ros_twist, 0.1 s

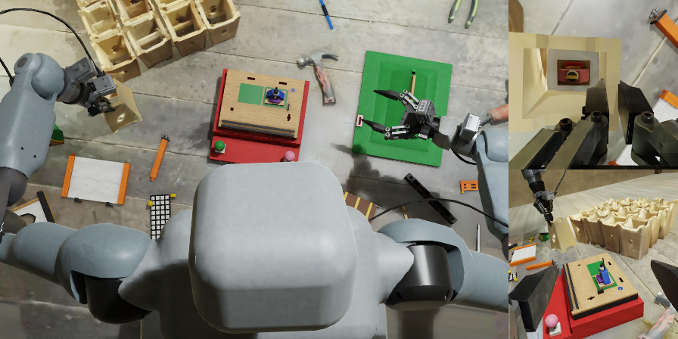R 369 -270 296, 43 88 -19, 89 -45 -9, 80. L 429 382 145, 3 -28 -96, -91 -40 9, 9. Camera 13 18 1544, 17 -1 -99, -3 -100 0

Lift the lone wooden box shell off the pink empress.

right_twist: {linear: {x: 0.000, y: 0.000, z: 0.000}, angular: {x: 0.00, y: 0.00, z: 0.00}}
right_gripper: {position: 0.080}
left_twist: {linear: {x: 0.000, y: 0.007, z: 0.117}, angular: {x: 0.00, y: 0.00, z: 0.00}}
left_gripper: {position: 0.000}
